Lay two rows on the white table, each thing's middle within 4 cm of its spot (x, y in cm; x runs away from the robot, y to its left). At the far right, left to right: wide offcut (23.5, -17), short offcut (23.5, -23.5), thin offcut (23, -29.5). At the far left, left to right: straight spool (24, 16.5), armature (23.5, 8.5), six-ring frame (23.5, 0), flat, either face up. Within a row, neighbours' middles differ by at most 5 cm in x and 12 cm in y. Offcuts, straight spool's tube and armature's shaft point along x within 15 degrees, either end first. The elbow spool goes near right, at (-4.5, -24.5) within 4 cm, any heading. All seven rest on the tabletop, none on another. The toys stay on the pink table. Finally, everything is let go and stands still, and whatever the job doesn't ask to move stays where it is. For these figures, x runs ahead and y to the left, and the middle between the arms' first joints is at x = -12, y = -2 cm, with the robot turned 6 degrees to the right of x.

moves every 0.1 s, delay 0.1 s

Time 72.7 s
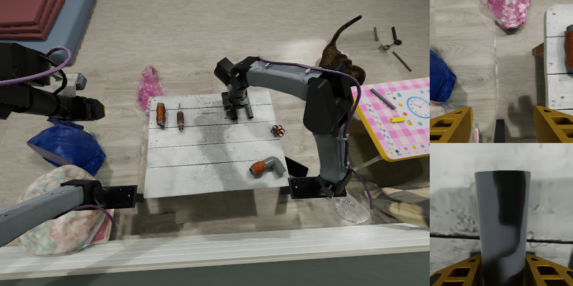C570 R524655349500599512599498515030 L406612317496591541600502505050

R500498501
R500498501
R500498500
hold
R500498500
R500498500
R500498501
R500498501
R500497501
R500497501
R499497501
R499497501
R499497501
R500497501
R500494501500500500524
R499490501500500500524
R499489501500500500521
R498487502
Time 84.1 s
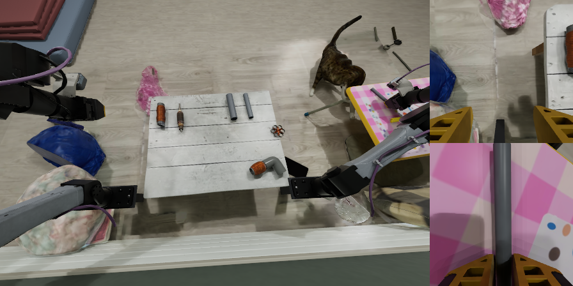C570 R714655362509590544580467551012 L406612317496591541600502505050

R492473499
R490455497
R479435498
R469422499500500502490
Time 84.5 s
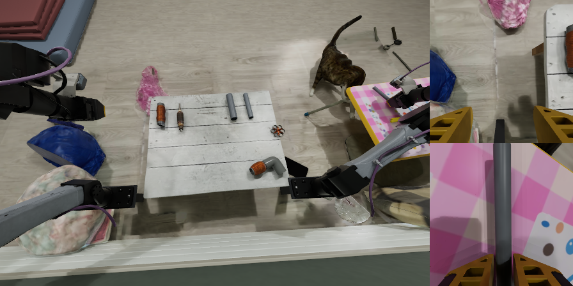C570 R714651362508590543580468551012 L406612317496591541600502505050

R444427497499502503490
R426425497501505502490
R414435494502507501490
R422446501505509497490
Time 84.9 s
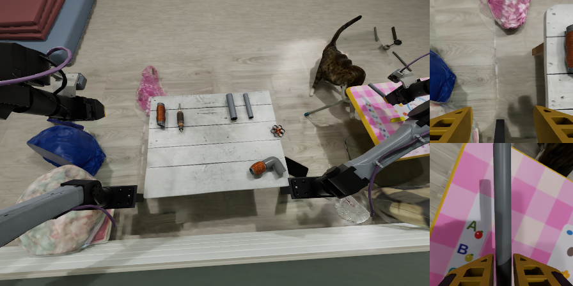C570 R690639358498594535583482553012 L406612317496591541600502505050

R430463503506512496490
R431476500504513498490
R430479499504514499490
R430475499505514498490
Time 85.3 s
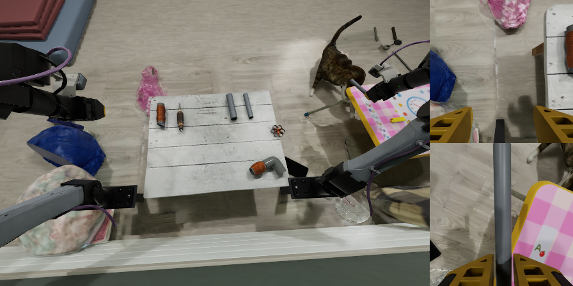C570 R662637356497595531586487549012 L406612317496591541600502505050

R429472500506515498490
R429472499507515499490
R428475498506516500490
R428479497506516501490
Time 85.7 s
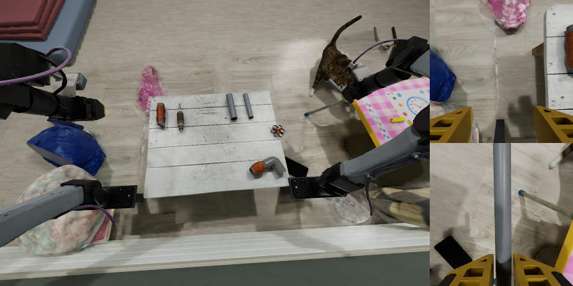C570 R635634354498596529590489543012 L406612317496591541600502505050

R428481496505517502490
R427482495506517503490
R427482495506518503490
R427482495506518504490
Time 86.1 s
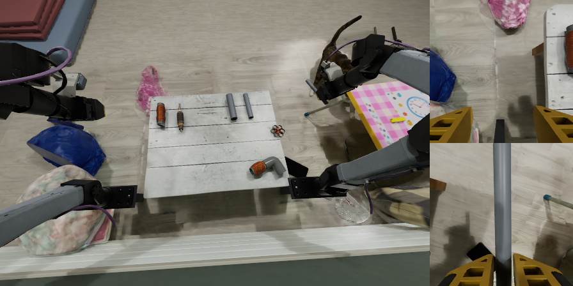C570 R608634352497596527593492537012 L406612317496591541600502505050

R427482496506519504490
R427483495506519505490
R430488495506519505490
R432492497506518505490
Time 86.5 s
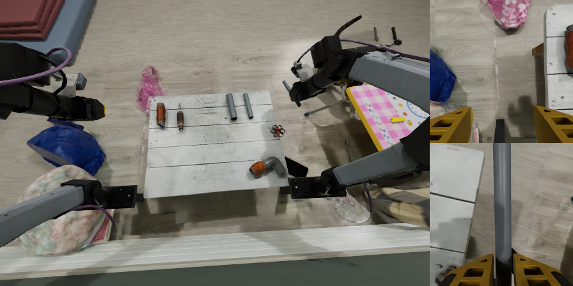C570 R583634349496596527595496530012 L406612317496591541600502505050

R444503502506516504490
R452512508507515503490
R470518512508513503490
R482520515509510503490
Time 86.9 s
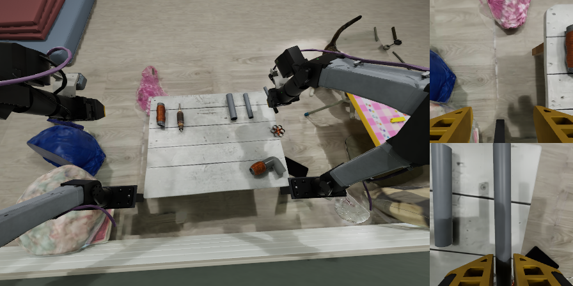C570 R562641345497597525598498521012 L406612317496591541600502505050

R493520514508508503490
R499521511507506501490
R500517509507504501490
R499513509507503501490
